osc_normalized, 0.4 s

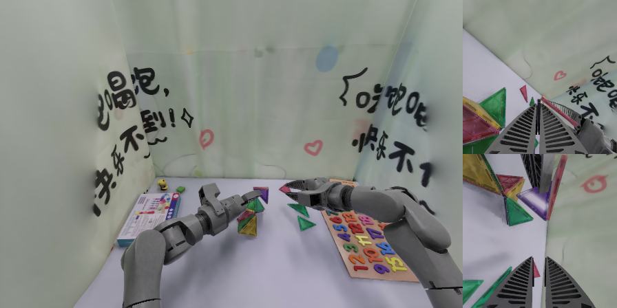R 438 -196 106, 76 39 -52, 54 8 84, 21. L 389 -67 128, 68 -70 -20, -21 -45 87, 4. Base. Camera -120 24 584, 87 0 -50, 0 -100 0

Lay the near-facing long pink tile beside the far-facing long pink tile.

[-0.213, 0.158, 0.184, 0.252, 0.041, 0.248, 0.63, 0.000, 0.000, 0.000, 0.000, 0.000, 0.000, 1.00, 0.000, 0.000, 0.000]
